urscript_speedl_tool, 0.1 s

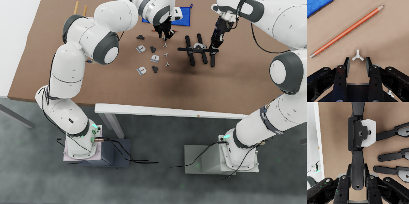R 304 958 680, -26 88 -39, 10 43 90, 24. L 68 1096 857, 0 100 0, 82 0 -57, 36. Camera 1114, 1 93 37, 100 -1 0

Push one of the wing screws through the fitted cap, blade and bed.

speedl(in_tool([0.000, 0.000, 0.000, 0.00, 0.00, 0.00]), a=5) # right
rq_move(254) # right
speedl(in_tool([0.000, 0.000, 0.000, 0.00, 0.00, 0.00]), a=5) # left
rq_move(150) # left
